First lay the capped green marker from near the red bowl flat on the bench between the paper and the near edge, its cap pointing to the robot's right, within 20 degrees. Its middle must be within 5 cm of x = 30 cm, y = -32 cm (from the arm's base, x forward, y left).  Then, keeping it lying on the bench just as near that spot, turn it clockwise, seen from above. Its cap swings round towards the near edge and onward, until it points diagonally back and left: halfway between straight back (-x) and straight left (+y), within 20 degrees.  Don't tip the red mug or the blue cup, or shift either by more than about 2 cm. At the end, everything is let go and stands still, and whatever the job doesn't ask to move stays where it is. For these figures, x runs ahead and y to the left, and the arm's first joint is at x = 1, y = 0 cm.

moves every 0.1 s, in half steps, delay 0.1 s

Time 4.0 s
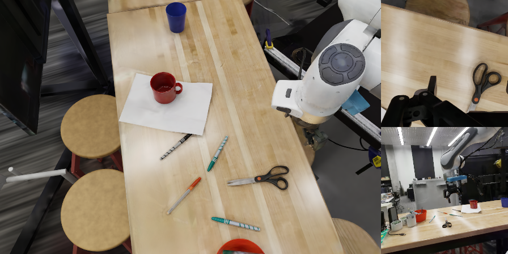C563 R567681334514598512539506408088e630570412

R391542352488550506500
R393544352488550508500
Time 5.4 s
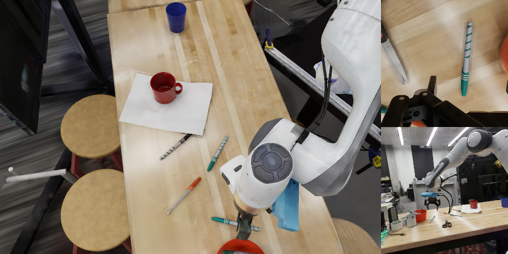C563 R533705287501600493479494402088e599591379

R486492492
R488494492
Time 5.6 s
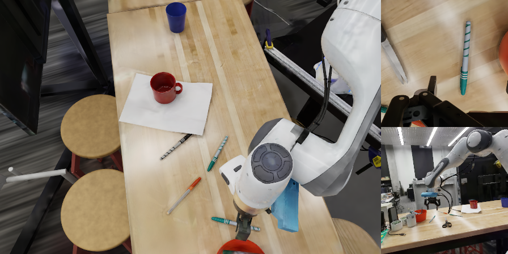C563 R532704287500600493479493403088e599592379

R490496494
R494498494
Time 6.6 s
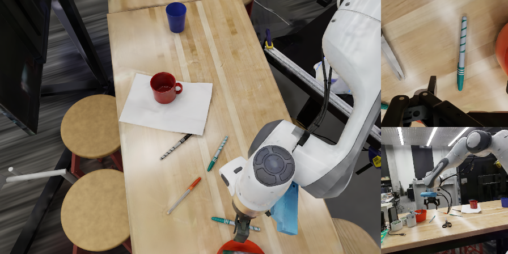C563 R531704286498600493478493403088e599592378

R480514511496500500460
R465536515490500502460
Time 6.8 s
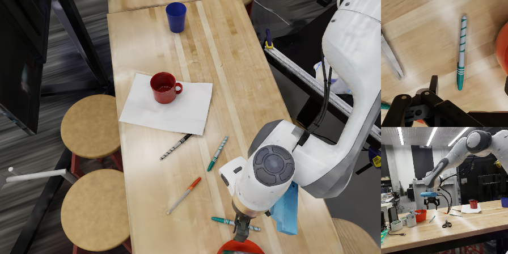C563 R531704286498600493478493403080e599592378

R459558517486500502460
R467578515484500499462
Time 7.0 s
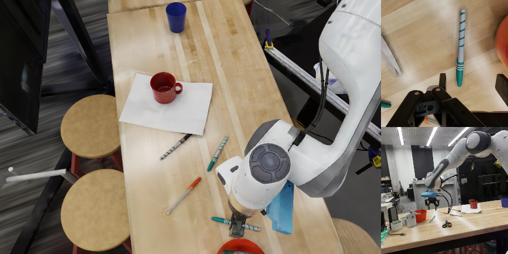C563 R527706286496600491477490403061e598593378

R480590509484498497471
R494582502488498498481
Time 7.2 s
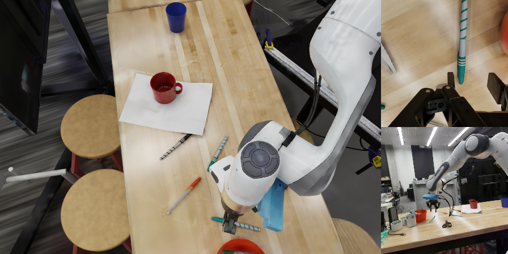C563 R523713287495599487476486404038e595596377

R504570496492496496490
R510548492494496496500
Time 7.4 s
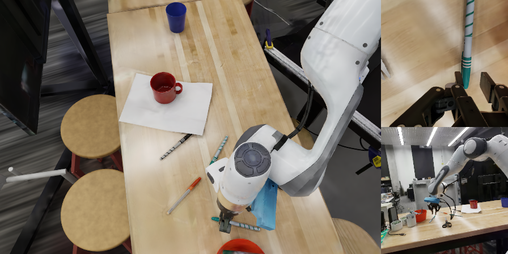C563 R522719287494599486476485404029e593598376

R510528492494496496500
R508514492494498496500
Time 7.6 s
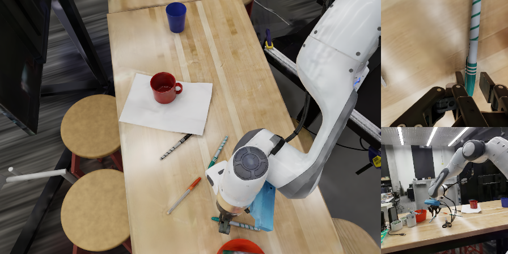C563 R522723287495599486476485404028e592600375

R508506494494498496500
R508504494496498496500
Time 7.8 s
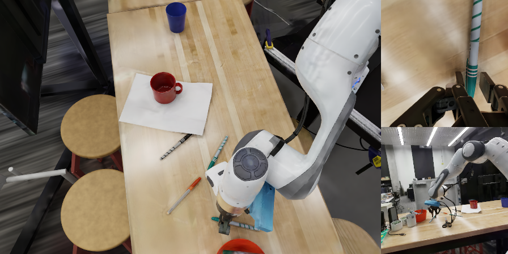C563 R522724287494599485476484404028e592600374

R510502496496498496500
R510502496496496496500
R510502496496496496500
R510502496496498496500
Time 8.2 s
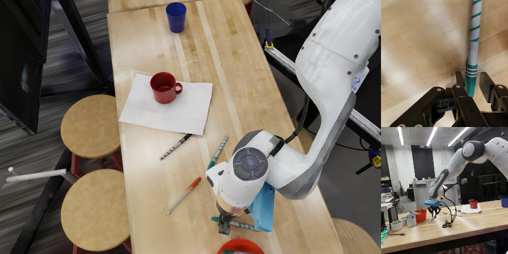C563 R522724287494599485477484404028e592600374

R508502496496498496500
R506502500
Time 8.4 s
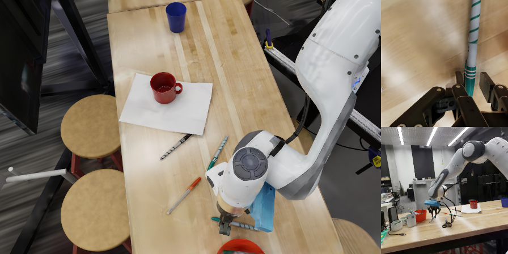C563 R523724286495599484477483404028e592601374

R504502502
R502502504
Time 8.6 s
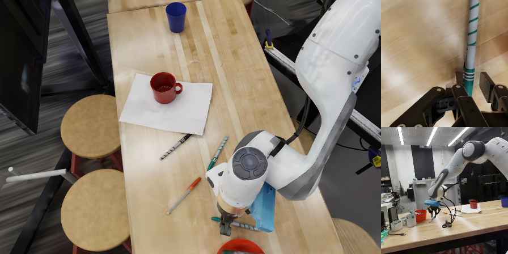C563 R523724286496599484477483404028e591601374

R502502504
R502502504
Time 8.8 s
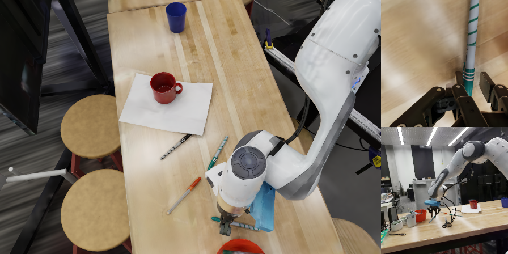C563 R523724286496598483477483404028e591601375

R502502504
R502502504
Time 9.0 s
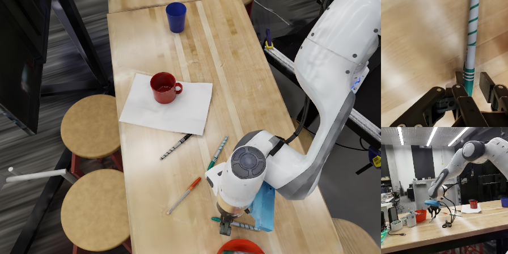C563 R523724286496598483477483404028e591601375

R502504504500500500472
R502504504500500500472
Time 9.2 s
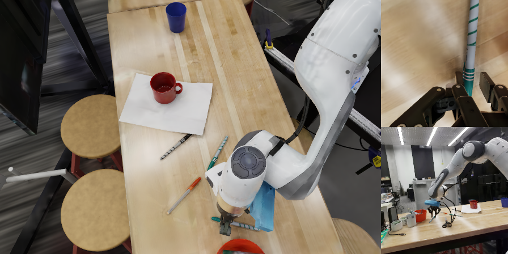C563 R523724286496598483477483404026e591601375

R502504504500500500475
R502502502500500500484
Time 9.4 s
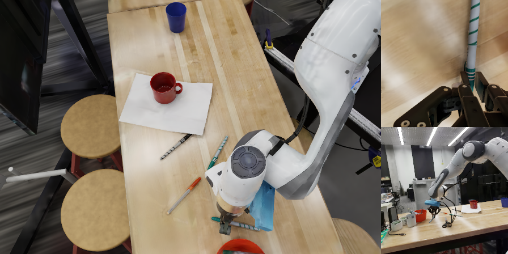C563 R523724286496598483477483404012e591601375

R504490506502500500488
R504476512502500500488
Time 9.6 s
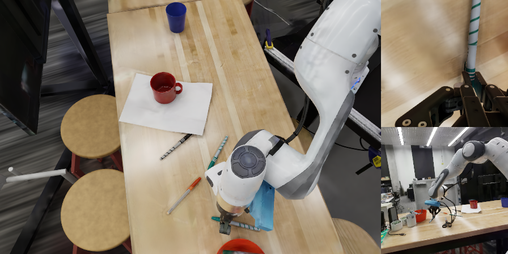C563 R523724286496598483477482404012e591600375

R505450544502500500488
R505424576
R506406624502506498490
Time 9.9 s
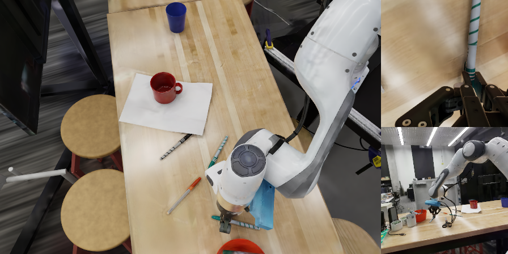C563 R523723288496599483477483404012e591599376

R509396660504514498490
R516406685506520498490
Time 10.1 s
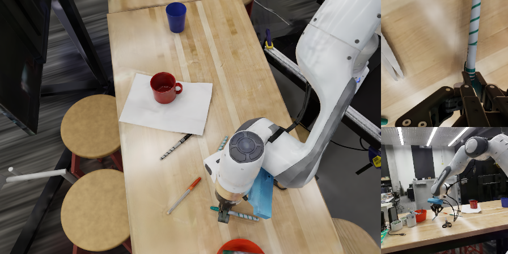C563 R522719295496599483475483405012e593594381

R521416697508522498490
R525432701508524498490
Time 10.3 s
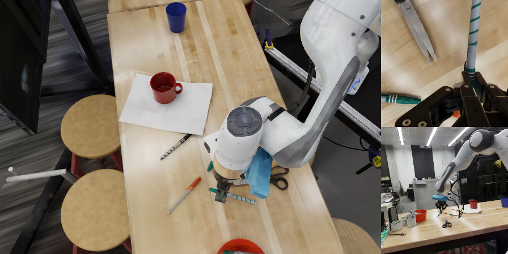C563 R521714308496599485471484406012e596588387

R525442701508524496490
R523450699508526496490
